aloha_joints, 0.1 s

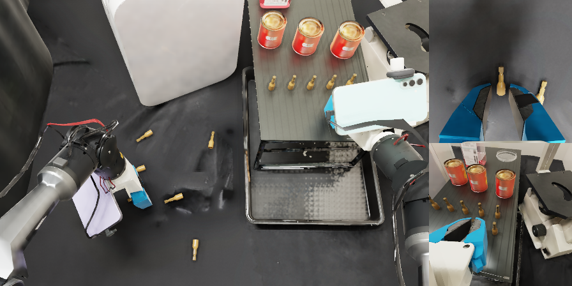R joints -12 74 -54 41 26 86, 444 -281 204, 82 8 -56, 11 -99 1, 5. L joints -16 96 -63 -4 59 2, 293 136 12, 5 -9 -99, 89 45 0, 25. Camera 47 -20 886, 40 -1 -92, 1 -100 2
[-0.285, 1.670, -1.108, -0.077, 1.025, 0.043, 0.18, -0.206, 1.300, -0.945, 0.719, 0.447, 1.498, 0.04]

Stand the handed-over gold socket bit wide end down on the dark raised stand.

[-0.287, 1.669, -1.106, -0.077, 1.015, 0.040, 0.18, -0.203, 1.299, -0.942, 0.713, 0.449, 1.507, 0.00]
